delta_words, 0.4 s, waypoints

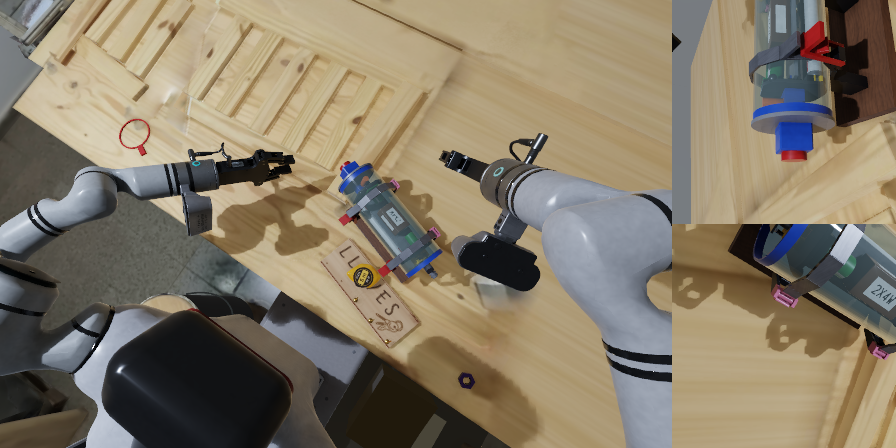R 146 532 202, -11 85 51, -90 -30 31, 42. L -167 636 253, 83 47 28, -40 87 -28, 28. Camera 763, -10 97 20, 99 10 0

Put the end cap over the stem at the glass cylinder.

R right 100 down 28 near 43 tipnear 2 cw 4 tipright 6 open 1 L left 151 away 51 tipnear 8 ccw 1 tipleft 20 close 1
